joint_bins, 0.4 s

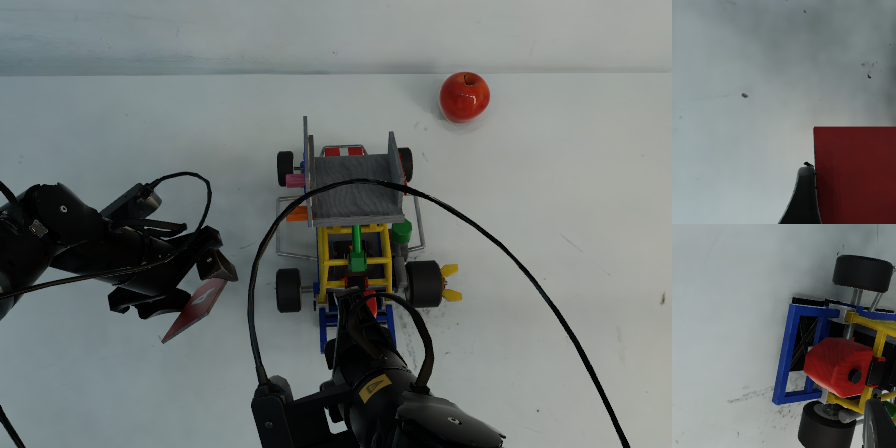R joints 63 91 -75 -33 55 -31, 263 8 200, 59 16 -79, 75 23 61, 17. L joints -3 104 -72 -33 54 -9, 380 172 100, 16 -46 -87, 32 -81 49, 62. Camera 97 23 684, 53 0 -85, -1 -100 0

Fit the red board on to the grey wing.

135 151 101 133 136 92 43 115 122 141 131 126 97 54
